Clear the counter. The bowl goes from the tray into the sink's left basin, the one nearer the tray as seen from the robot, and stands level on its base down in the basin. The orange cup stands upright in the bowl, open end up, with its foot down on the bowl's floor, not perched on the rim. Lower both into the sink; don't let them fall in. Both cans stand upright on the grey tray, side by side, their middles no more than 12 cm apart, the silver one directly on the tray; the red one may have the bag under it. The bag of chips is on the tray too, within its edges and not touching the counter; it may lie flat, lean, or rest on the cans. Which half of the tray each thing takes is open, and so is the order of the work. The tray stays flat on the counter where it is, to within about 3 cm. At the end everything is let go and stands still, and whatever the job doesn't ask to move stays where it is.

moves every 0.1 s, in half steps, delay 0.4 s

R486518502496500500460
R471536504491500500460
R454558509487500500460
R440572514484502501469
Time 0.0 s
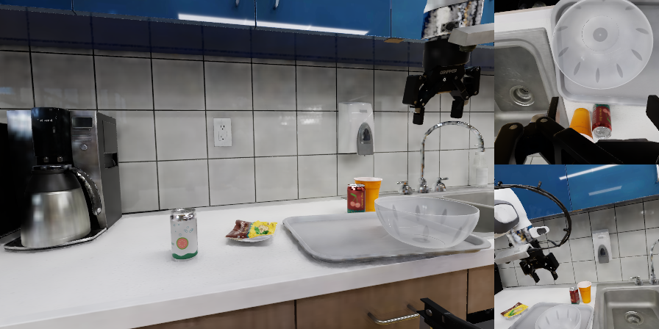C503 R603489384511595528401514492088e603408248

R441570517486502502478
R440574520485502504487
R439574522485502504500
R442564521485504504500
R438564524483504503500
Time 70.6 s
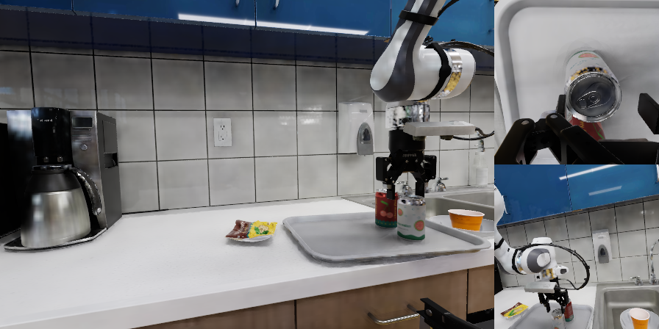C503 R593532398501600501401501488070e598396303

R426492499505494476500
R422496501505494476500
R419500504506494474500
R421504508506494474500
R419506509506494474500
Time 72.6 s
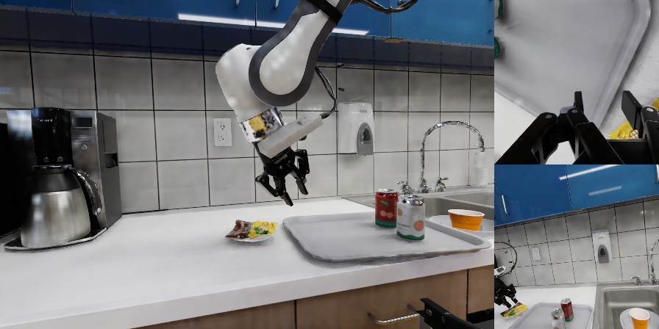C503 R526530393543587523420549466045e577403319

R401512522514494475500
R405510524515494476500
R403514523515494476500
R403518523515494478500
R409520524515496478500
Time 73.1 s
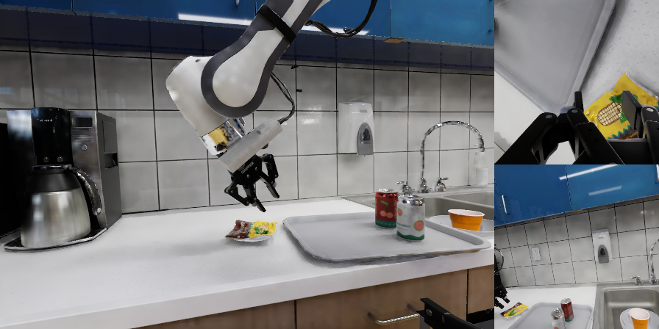C503 R509532393552580530429559463045e565412328

R435514527514498484500
R445516527513498486500
R456512528513498486500
R461508528511498485500
R462508524510498487500
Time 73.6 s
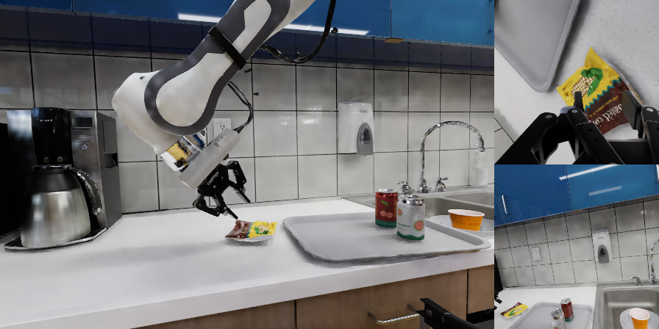C503 R493535392558573537439569461045e552424332

R466506522510498489500
R474502523510498489500
R481502522509500491500
R487502523511500492500
R488504521511500492500
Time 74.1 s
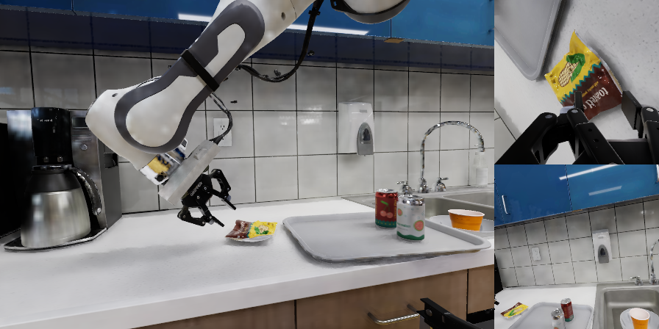C503 R485539392561569539443572461045e544433333

R490506522511498492500
R491502520511498492500
R493496519510498493500
R496492518510500493500
R498488519510500493500
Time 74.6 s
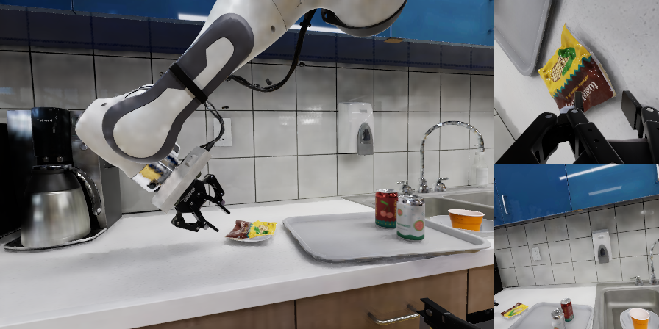C503 R482542393562568540444574461045e540438333

R500486520510500493500
R500488520510500493500
R501488518510500493500
R501488518508500493500
R499488517508500493500
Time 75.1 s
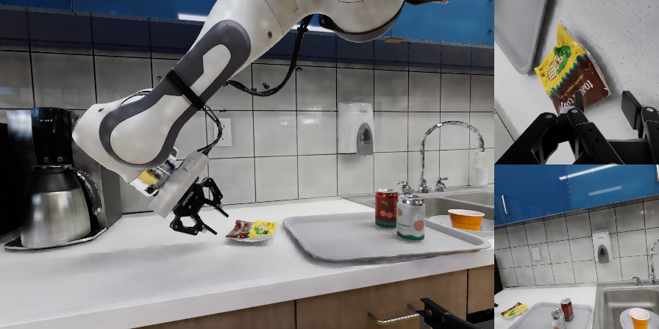C503 R481544393562567540445574461045e539439333

R499488517509500495500
R499490517509500495500
R499490517509500495500
R499490517509500495500
R499490517509500495500
R499490517509500495500
R499490517509500495500
R500492513507500494500
R498494508506500496500
R498498504
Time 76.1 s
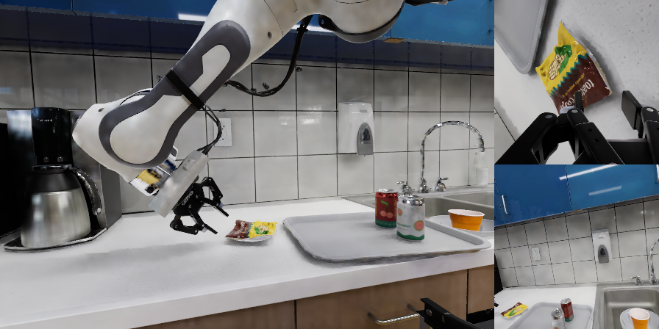C503 R481543393562567541445574462045e539440333

hold
hold
hold
hold
hold
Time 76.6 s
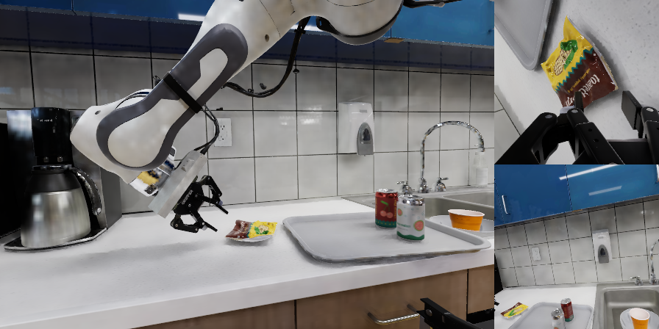C503 R481542395563565543447576464045e538441332

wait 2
R501516503
R504532506
R505548509
R503560512
R504558515
R506554520
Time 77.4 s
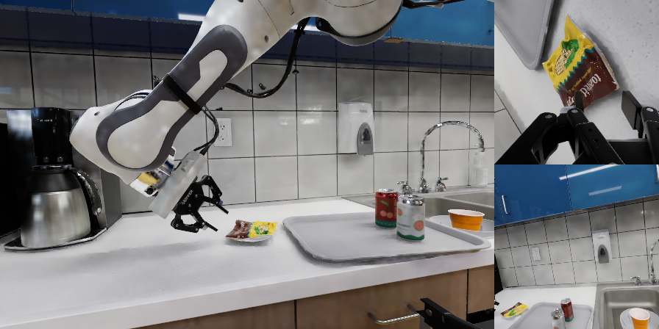C503 R481542395564564543447577464045e538441333

R511538523
R513524524497498505500
R509512518497498505500
R510510516497498507500
R513510515497496507500
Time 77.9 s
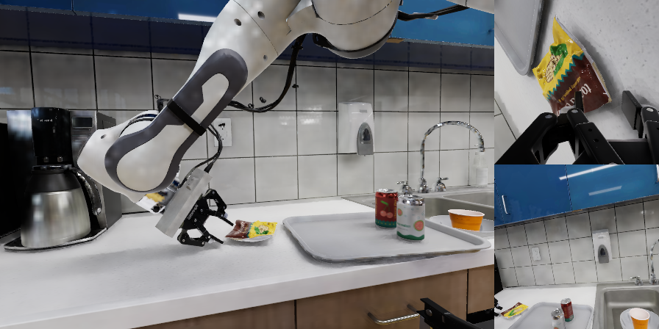C503 R484551397566562543449579466045e536446334

R516510514495496506500
R515510509495496506500
R520510509495496506500
R523508508495496506500
R524508509496496505500
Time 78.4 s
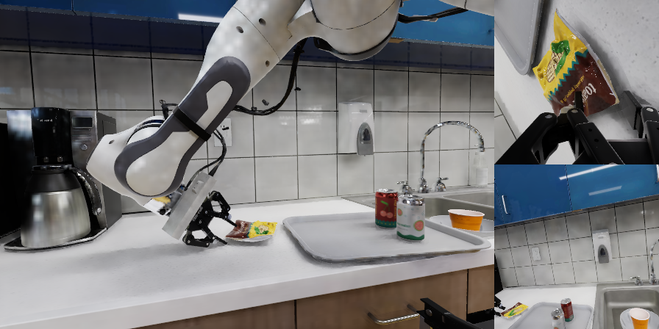C503 R486552401566561543449579467045e537446335

R522510506496496505500
R518510504496494505500
R513510500495494506500
R512510499495494506500
R512510497493496506500
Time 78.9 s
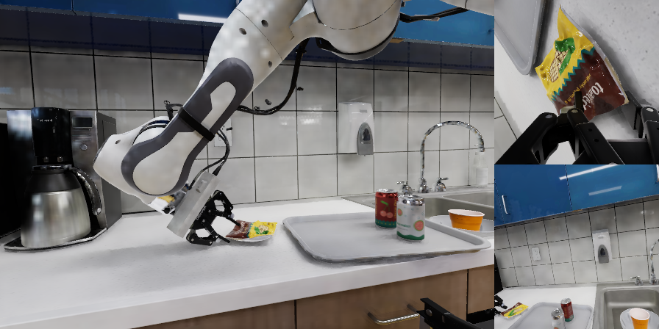C503 R488552403566561543448579467045e537446336

R512510497493496506500
R512510497493496506500
R512510497493496506500
R512510497493496506500
R512510497493496506500
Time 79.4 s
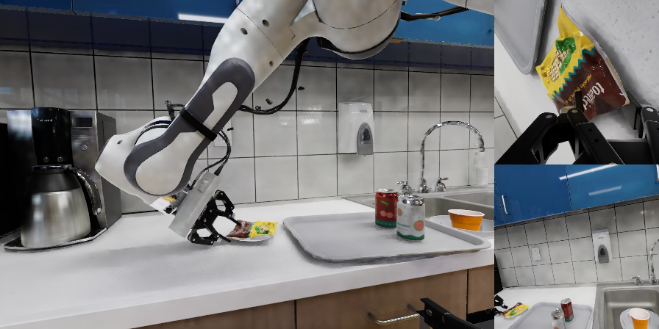C503 R488552403566561543448579467045e538445336

R512510497494496504500
R511508494495498502500
R509508491
R505508489
R503508488
R501508487
R501508487
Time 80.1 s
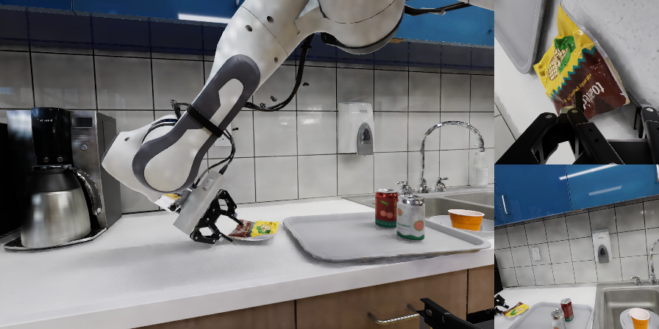C503 R489552404564563544447577466045e539443337

R501508489
R501508489
R501508489
R501508489497500501460
R500508491497500501460
